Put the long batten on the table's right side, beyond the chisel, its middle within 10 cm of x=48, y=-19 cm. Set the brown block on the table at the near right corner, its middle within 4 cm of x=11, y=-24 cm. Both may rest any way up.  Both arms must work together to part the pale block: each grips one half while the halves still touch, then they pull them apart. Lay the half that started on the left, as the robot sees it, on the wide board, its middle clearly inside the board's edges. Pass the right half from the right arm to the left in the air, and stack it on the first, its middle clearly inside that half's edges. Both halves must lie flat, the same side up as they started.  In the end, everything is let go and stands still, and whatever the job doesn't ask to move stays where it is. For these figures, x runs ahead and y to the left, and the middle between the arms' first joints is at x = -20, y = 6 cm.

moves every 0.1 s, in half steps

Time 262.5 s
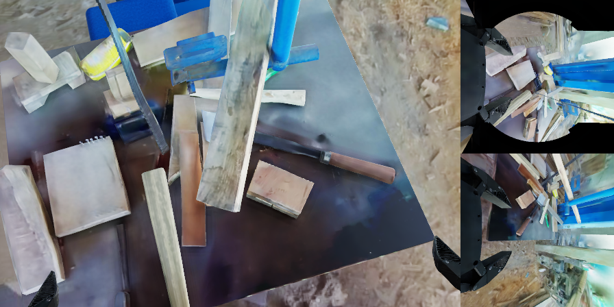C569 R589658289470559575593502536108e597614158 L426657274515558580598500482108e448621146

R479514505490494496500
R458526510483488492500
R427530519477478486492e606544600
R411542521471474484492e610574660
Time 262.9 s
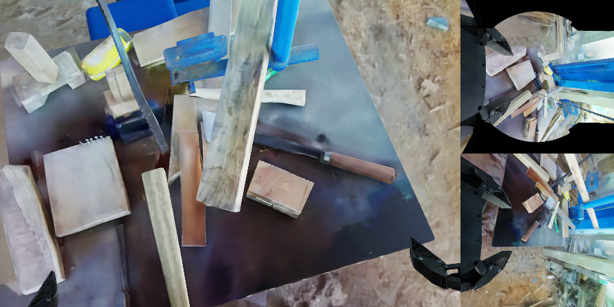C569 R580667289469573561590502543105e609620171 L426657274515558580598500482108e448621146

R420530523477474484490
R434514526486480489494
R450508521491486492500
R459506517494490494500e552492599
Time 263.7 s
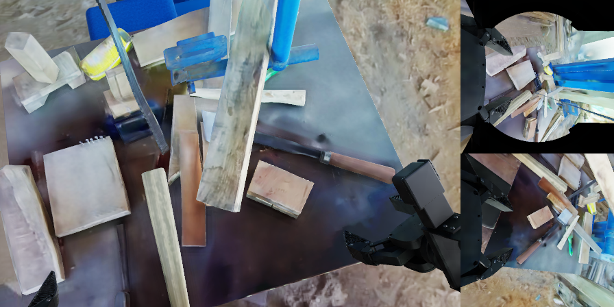C569 R557675292472588539582501557094e625629219 L426657274515558580598500482108e448621146

R401526486484492488489
R392522475486494489492e479490629
R386512466490498493491e456512599
R390504462496504496494
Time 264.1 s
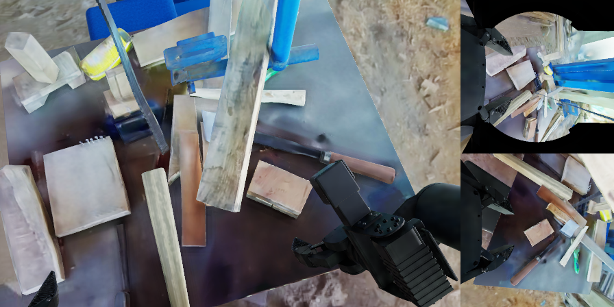C569 R537678288478592532583500556083e621628242 L426657274515558580598500482108e448621146

R383496452497506503493
R383494449496508504495e457478600
R394494455499508501493e457444636
R403496460503506500495
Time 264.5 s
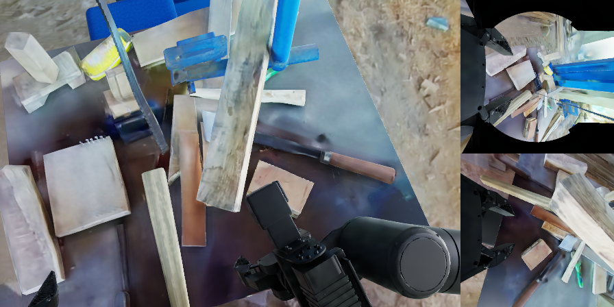C569 R514678278479593531588504548076e607626261 L426657274515558580598500482108e448621146

R399504462504508498494
R394512466506512500500e358426633
R396526479508514500500
R398536483507518501500
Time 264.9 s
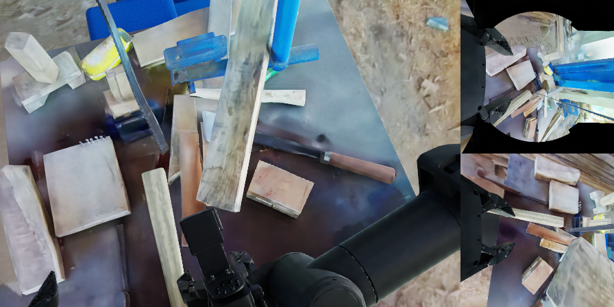C569 R492681272481592535593505536071e582616282 L426657274515558580598500482108e448621146

R411538487506518500500
R425536489506514500500
R448526494504512501500
R464520494501508501500
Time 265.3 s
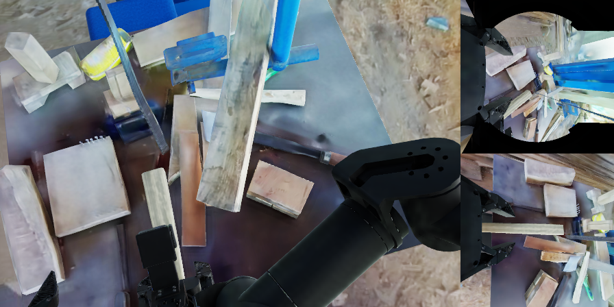C569 R478687270484590540596505527071e561615283 L426657274515558580598500482108e448621146

R484512496
R496506496
hold
hold
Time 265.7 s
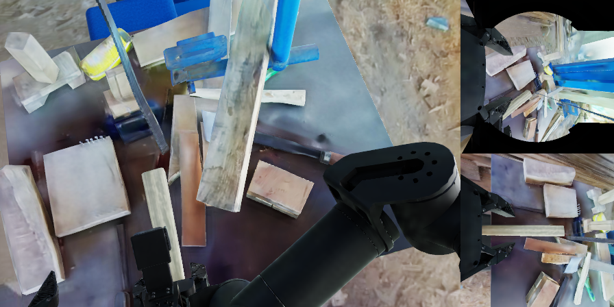C569 R477688270484590540596505526071e559616282 L426657274515558580598500482108e448621146

hold
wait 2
R495518509
R491536516
R495544520501502499493
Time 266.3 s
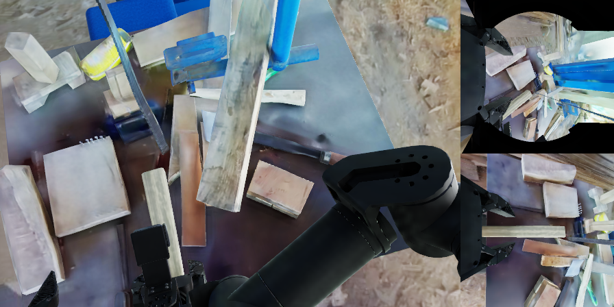C569 R475693272484590540597506525071e558617281 L426657274515558580598500482108e448621146

R495544517501500499493
R495536514501500499493
R499530513
R499518504499500499460
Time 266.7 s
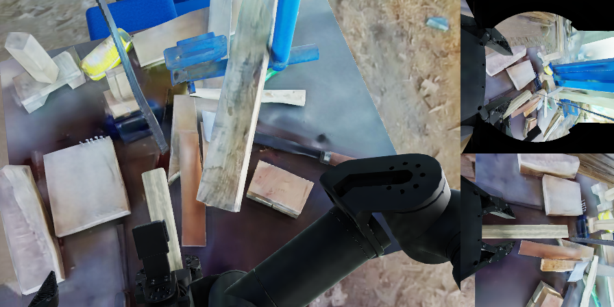C569 R474700275485590541597505525059e558619280 L426657274515558580598500482108e448621146

R501506501499500499460
R500500500500498500462
R500498500500498500480
R500498500500500500481
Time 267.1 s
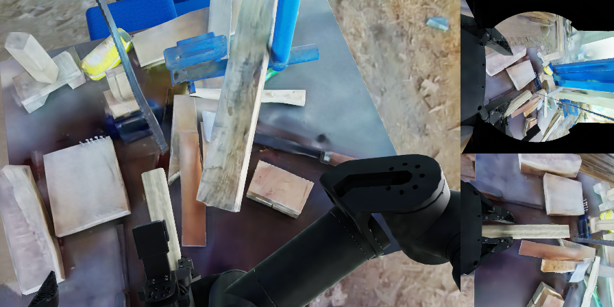C569 R474700275485590540597505525036e558619280 L426657274515558580598500482108e448621146

R500498500500500500481
R501476496
R504454493
R501434490e512490508
R505426489e505478515
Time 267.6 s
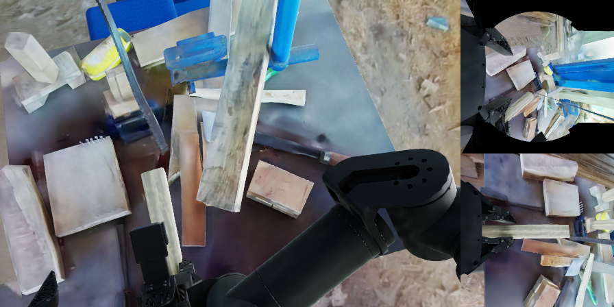C569 R476692272486591540597504525036e558617281 L426657274515558580598500482108e448621146

R504442487
R503456494
R501476499
R499488501
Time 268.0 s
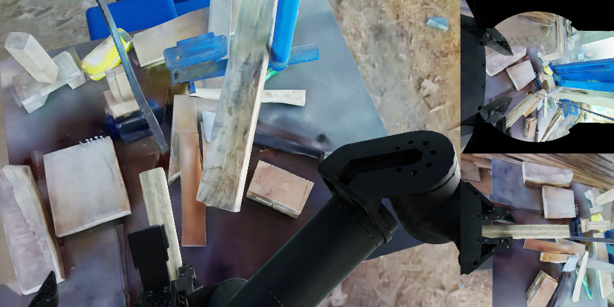C569 R476685270485591540597505525036e557612284 L426657274515558580598500482108e448621146

R500496503
R500496503
R497494503
R497494503
R497494503
R499494504
R499494504
R499496501
R499496501
R499496501
R499496501
R523490505
R550482509
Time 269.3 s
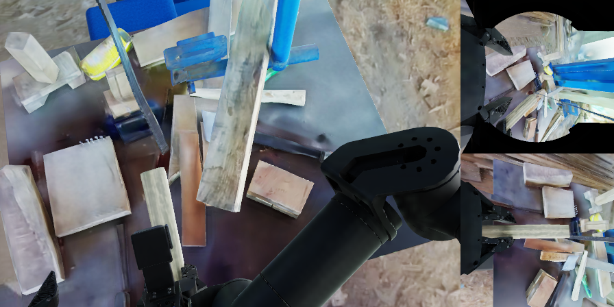C569 R479684270484590540597506526036e560610285 L426657274515558580598500482108e448621146

R588478515504502501490
R609474515
R621478529504502498490
R619478543e614436514
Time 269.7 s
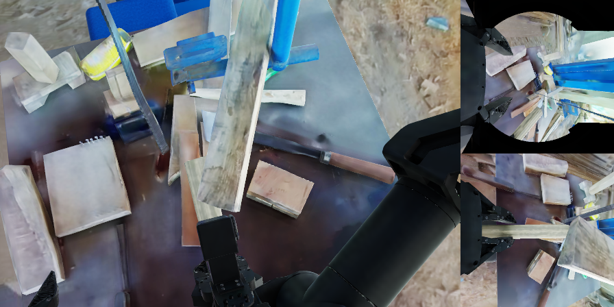C569 R500679274484589542597506525036e577601289 L426657274515558580598500482108e448621146

R608486564e616420505
R600490584503504497490
R590496599503506497490
R582498605
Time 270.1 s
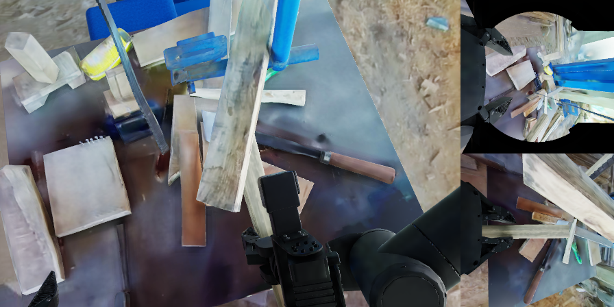C569 R518678289484590541597506524036e599587287 L426657274515558580598500482108e448621146

R581498610501504499490
R582496611503506497490
R582496611503506497490e571470454
R582498608501506499490e561482456
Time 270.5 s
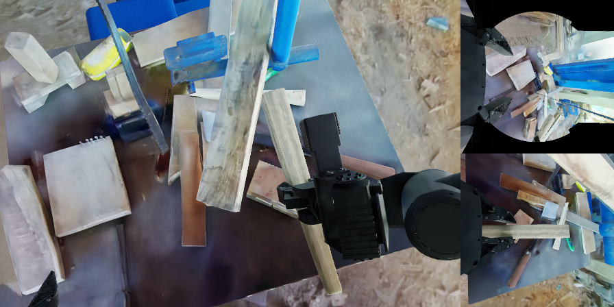C569 R534679310486590541597504523036e615577280 L426657274515558580598500482108e448621146

R581498610501506499490
R578496610501506499490
R575498613501506499490
R575502613e510500493
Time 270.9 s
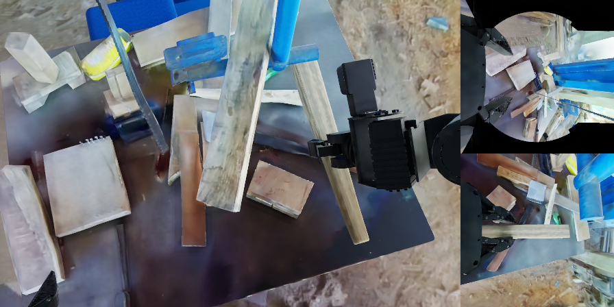C569 R549680331488590541598504521036e620574276 L426657274515558580598500482108e448621146

R567504616e497508503
R560506617501506499490
R544510619
R533512622
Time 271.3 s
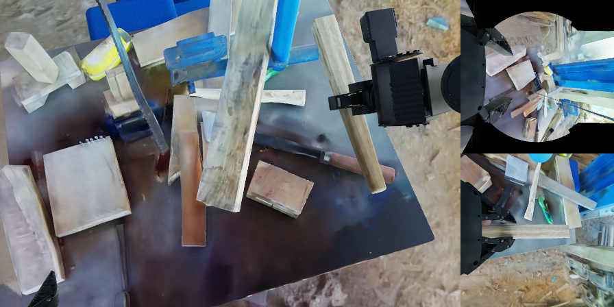C569 R559681354489590542598503519036e614575279 L426657274515558580598500482108e448621146

R519516623e432528546
R510520623e415542549
R502534609
R501546595
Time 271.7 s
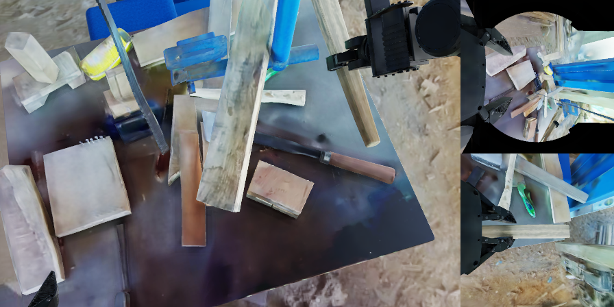C569 R560686378488590542598504519036e598581288 L426657274515558580598500482108e448621146

R504558556
R508564524
R509558503
R507544498
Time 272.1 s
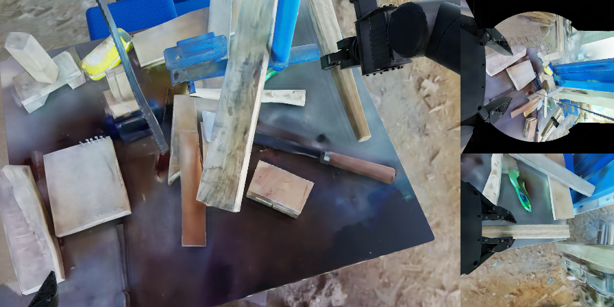C569 R560697383489590542598503519036e586590291 L426657274515558580598500482108e448621146

R504522501
R504510501
R504502501
R504500501
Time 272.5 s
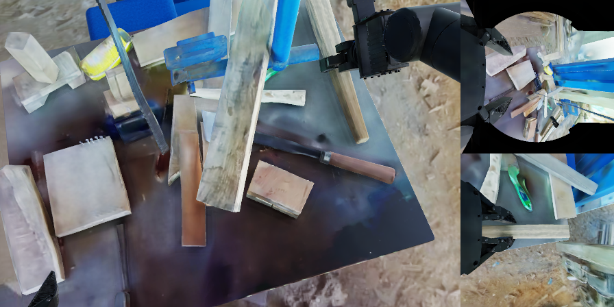C569 R560699383489590542598503519036e585592291 L426657274515558580598500482108e448621146

R504500501
R506500503
R504500501
R506500500
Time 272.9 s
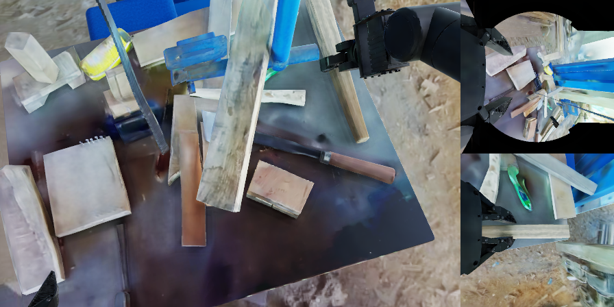C569 R560699383489590542598503519036e585592291 L426657274515558580598500482108e448621146

R504502498
R504500501
R507500501
R507500501
R506500500
R507500501
R506500503
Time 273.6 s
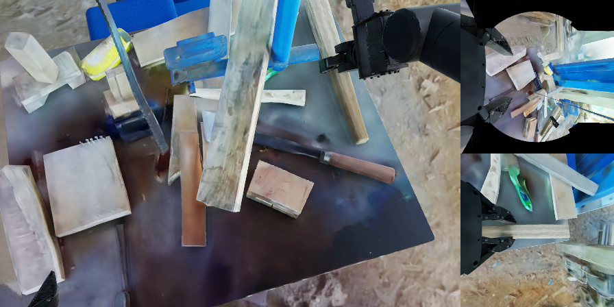C569 R560699383489590542598503519036e585592291 L426657274515558580598500482108e448621146

R506500503
R504500501
R504500501
R504500501
R504500501500502500526
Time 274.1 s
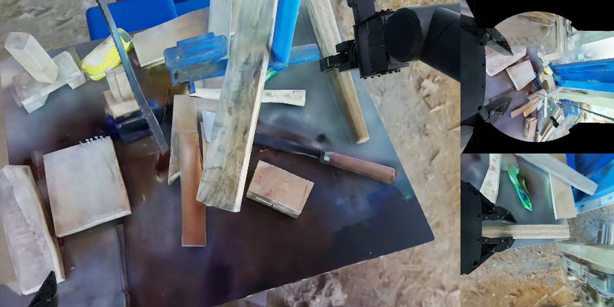C569 R560699383489590542598503519038e585592291 L426657274515558580598500482108e448621146

R503500500500500500526
R503500500500500500522
R503498500500500500508
R504478490
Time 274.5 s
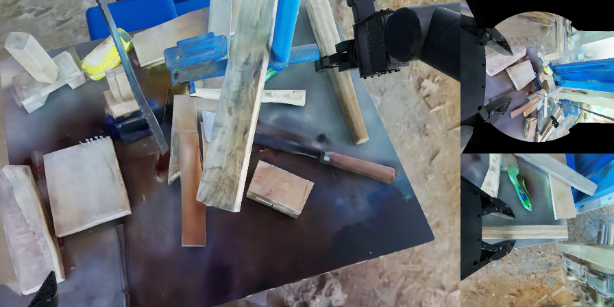C569 R560698383490590542598502519061e587590291 L426657274515558580598500482108e448621146

R507456481
R502430460499494501500
R493414438500486503500
R483432413501472501513
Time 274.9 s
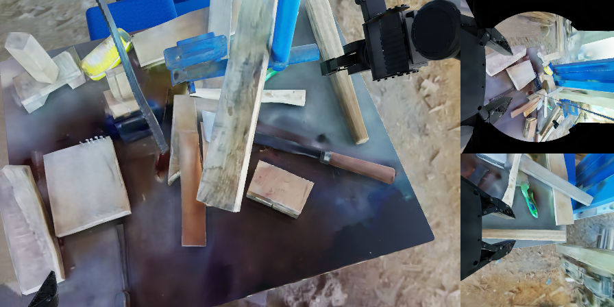C569 R559685373487590541596502527062e601580287 L426657274515558580598500482108e448621146

R476458395501464501513
R473482383500460500518e585494448
R473490383500460500512e576506448
R460496382500460503512
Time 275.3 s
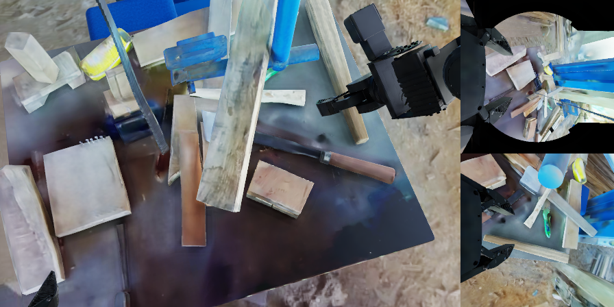C569 R553681351476590537584501554081e617577278 L426657274515558580598500482108e448621146

R453502381500458503507
R450506387500460500506
R448512390499460499500
R440514391499460501500e512520487
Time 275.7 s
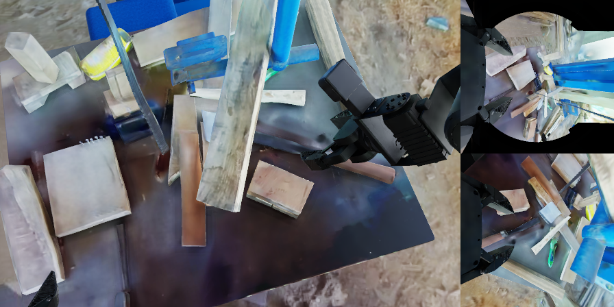C569 R542681329465589530564500577088e622577274 L426657274515558580598500482108e448621146

R442516395499462501500e507526493
R447520405497468500500
R451518418499472499500
R464514442500478500500
